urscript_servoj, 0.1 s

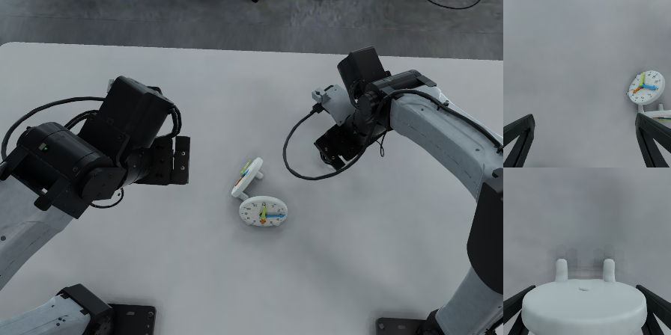R joints 23 110 79 -50 -3 -19, 356 -141 68, 12 12 -99, 67 -74 0, 92. L joints -31 70 70 -66 -14 -27, 254 194 224, 46 1 -89, -1 -100 -2, 97. Camera 20 22 798, 36 2 -93, 5 -100 0
servoj([0.3997, 1.9169, 1.3853, -0.8775, -0.0578, -0.3345]) # right
rq_move(15) # right
servoj([-0.5434, 1.2276, 1.2285, -1.1570, -0.2484, -0.4768]) # left
rq_move(3) # left

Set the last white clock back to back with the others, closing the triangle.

servoj([0.4541, 1.8777, 1.3711, -0.9022, -0.1047, -0.5460]) # right
rq_move(122) # right
rq_move(0) # left
